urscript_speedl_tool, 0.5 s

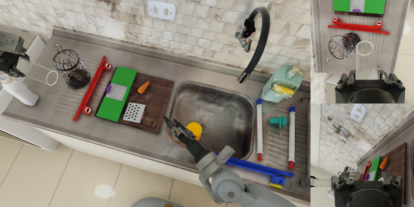R 56 721 265, -56 17 81, 49 85 16, 84. L -439 588 397, -13 96 25, -17 23 -96, 50. Camera 1025, 0 91 41, 100 0 0

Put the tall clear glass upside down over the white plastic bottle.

speedl(in_tool([0.000, 0.000, 0.000, 0.00, 0.00, 0.00]), a=5) # right
rq_move(44) # right
speedl(in_tool([-0.110, 0.005, -0.015, -0.08, -0.24, 0.23]), a=5) # left
rq_move(233) # left
